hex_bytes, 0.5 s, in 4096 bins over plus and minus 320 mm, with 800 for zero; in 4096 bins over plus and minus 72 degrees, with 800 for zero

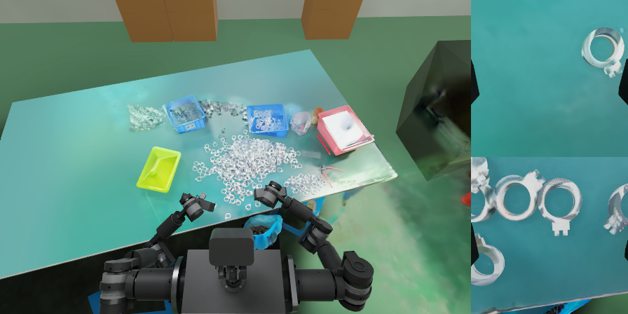R 145 1300 593, -3 97 25, 100 1 7, 86. L -196 1297 557, 13 94 32, 94 -1 -35, 86. Camera 1338, -2 83 55, 100 2 0

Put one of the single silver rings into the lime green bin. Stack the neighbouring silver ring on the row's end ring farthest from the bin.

8017F88028037FF7FA0008B08F78407CC886873000
